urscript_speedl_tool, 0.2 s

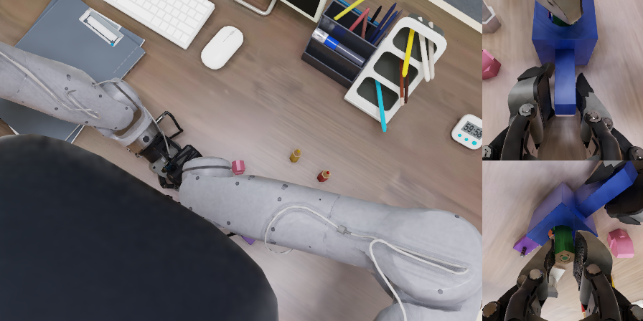R -45 895 68, 1 100 0, -8 0 100, 19. L -92 942 106, 65 48 -59, -67 -1 -74, 20. Camera 967, 0 98 18, 100 0 0

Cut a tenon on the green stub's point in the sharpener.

speedl(in_tool([-0.002, -0.001, -0.012, 0.00, 0.00, 0.00]), a=5) # right
rq_move(255) # right
speedl(in_tool([0.000, 0.000, 0.000, 0.00, 0.00, 0.00]), a=5) # left
rq_move(255) # left
